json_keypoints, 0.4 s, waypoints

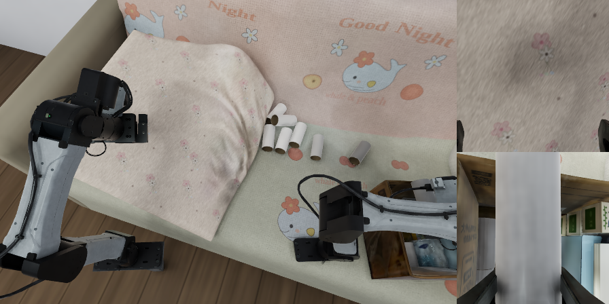R 47 -505 245, 46 -29 -84, -4 -95 31, 40. L 268 259 315, 49 1 -87, 0 -100 -1, 98. Camera -102 14 892, 46 -3 -89, -4 -100 1
{"right": {"points": [-7.8, -469.7, 345.4, 48.5, -476.3, 235.4, 46.2, -533.3, 254.1]}, "left": {"points": [209.7, 257.3, 419.8, 268.0, 199.6, 314.2, 268.4, 317.8, 315.9]}}

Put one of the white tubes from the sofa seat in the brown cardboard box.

{"right": {"points": [2.2, -522.9, 241.2, 35.1, -494.6, 125.7, 31.7, -552.1, 125.0]}}
